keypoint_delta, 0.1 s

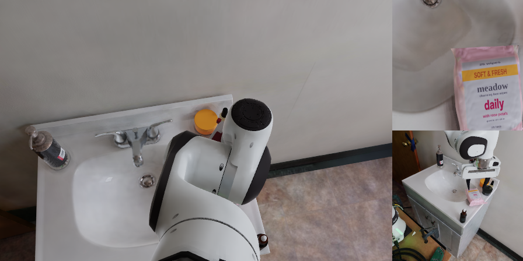R 92 819 292, 1 100 5, 54 -4 84, 84. Camera 949, 0 89 45, 100 0 0

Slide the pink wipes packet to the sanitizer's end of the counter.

R496507531505496480493505498
